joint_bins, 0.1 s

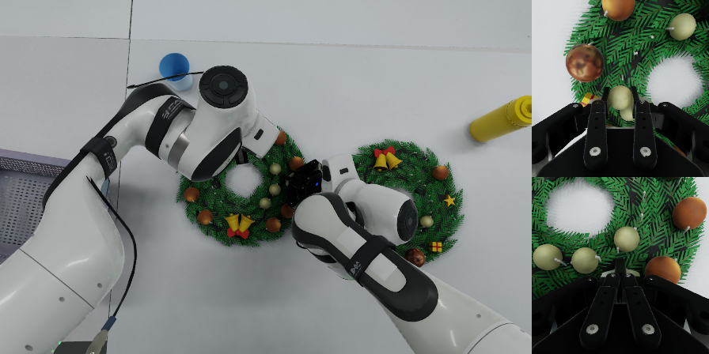R joints 8 19 25 -124 70 170 -97, 557 -58 31, 30 54 -79, 87 -49 0, 0. L joints -21 36 -16 -80 12 117 43, 637 60 68, 1 0 -100, -98 -20 -1, 28. Camera 435 1 867, 15 -1 -99, 2 -100 1

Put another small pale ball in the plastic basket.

128 128 128 128 128 128 128 1 128 128 128 128 128 128 128 81
